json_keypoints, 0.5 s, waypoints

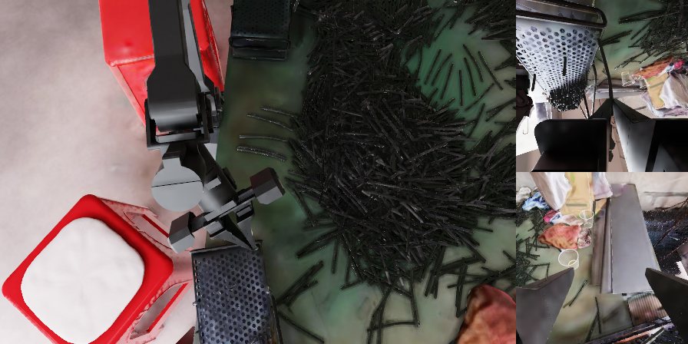R 352 -335 267, 75 -2 -66, -2 -100 1, 86. L 137 25 207, 54 -61 -59, 83 52 22, 2. Camera 153 -1 747, -2 26 -97, 100 9 0
{"right": {"points": [261.9, -332.7, 345.8, 352.9, -281.7, 266.3, 351.3, -387.6, 267.0]}, "left": {"points": [72.2, 97.9, 277.3, 145.5, 30.8, 209.3, 127.7, 19.5, 204.7]}}

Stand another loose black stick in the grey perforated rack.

{"right": {"points": [261.9, -332.7, 346.0, 353.0, -281.7, 266.5, 351.4, -387.6, 267.3]}, "left": {"points": [72.5, 97.7, 269.1, 145.0, 30.0, 200.7, 128.4, 19.7, 196.3]}}
